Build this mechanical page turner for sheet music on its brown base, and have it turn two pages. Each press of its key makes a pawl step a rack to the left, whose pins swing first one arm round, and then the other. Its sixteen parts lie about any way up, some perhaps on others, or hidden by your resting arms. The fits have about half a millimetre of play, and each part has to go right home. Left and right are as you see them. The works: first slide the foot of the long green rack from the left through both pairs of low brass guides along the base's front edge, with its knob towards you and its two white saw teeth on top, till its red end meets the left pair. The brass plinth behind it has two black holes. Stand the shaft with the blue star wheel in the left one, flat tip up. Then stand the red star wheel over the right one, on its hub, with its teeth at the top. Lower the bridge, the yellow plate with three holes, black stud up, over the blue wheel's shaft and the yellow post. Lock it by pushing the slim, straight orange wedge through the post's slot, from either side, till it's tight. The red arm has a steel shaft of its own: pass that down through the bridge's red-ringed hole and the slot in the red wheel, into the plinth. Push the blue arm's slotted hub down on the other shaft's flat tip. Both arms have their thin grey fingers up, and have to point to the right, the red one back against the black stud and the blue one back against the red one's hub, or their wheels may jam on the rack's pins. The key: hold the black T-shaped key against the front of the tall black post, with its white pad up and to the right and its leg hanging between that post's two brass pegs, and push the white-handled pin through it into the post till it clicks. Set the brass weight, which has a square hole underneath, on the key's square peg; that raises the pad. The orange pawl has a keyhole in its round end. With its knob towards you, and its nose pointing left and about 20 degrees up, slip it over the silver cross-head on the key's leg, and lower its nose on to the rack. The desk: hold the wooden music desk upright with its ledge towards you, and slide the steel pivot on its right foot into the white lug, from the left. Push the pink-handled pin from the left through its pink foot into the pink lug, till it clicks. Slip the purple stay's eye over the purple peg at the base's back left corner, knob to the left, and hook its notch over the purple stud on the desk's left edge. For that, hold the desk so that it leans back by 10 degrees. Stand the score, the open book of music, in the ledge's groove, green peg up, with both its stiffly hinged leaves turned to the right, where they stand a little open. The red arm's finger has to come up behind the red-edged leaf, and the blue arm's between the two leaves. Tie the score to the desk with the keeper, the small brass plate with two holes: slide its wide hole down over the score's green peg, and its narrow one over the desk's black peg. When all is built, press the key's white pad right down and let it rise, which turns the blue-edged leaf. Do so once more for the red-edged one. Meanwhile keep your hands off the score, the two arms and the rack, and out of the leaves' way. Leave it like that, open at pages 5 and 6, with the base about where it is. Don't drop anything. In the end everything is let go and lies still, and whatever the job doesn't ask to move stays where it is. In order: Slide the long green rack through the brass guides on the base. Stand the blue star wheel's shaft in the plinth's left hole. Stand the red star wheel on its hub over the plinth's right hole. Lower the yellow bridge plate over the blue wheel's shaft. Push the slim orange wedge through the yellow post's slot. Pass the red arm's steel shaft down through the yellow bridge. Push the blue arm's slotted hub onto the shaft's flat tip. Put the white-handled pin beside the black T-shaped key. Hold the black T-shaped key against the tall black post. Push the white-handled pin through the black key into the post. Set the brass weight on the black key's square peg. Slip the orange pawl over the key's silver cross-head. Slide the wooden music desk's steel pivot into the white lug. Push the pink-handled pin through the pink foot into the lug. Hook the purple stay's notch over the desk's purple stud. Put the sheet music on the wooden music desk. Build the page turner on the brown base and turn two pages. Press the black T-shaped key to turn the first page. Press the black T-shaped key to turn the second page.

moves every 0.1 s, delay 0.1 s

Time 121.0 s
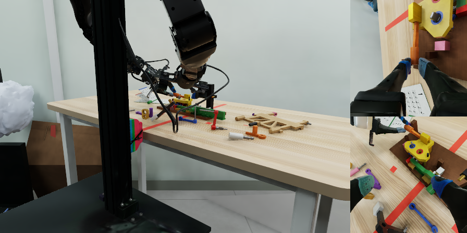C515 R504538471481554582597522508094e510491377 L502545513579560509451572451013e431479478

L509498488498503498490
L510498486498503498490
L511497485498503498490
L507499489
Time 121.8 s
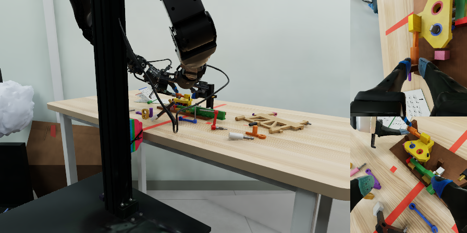C515 R504538471481554582597522508094e510491377 L506545509580560508450573453013e431480477

L507500489
L507499491
L507500490
L507500489499500499490
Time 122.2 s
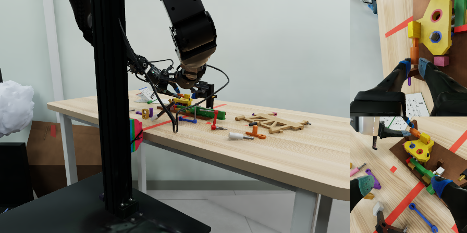C515 R504538471481554582597522508094e510491377 L507545507579560508450572452013e431481476

L505500491
L505500492
L505499493
L505499493
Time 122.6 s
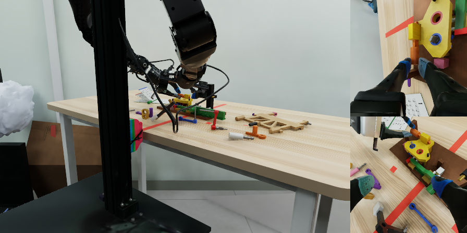C515 R504538471481554582597522508094e510491377 L507545507579560509451572451013e430482476

L505499493
L505499493
L505499493
L505499494
L501499500500500500490
L497499507501498500490
L497499506501498500514
L497500505501499501506
L496501504
L495501507
L495501507
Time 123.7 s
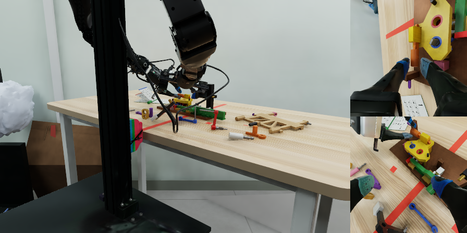C515 R504538471481554582597522508094e510491377 L508545507580560509451573452019e430482476

L494501508
L496501506
R509492491498497493460 L492497504
R518484482496494486460 L489494502
R516486485497496489460 L491495500
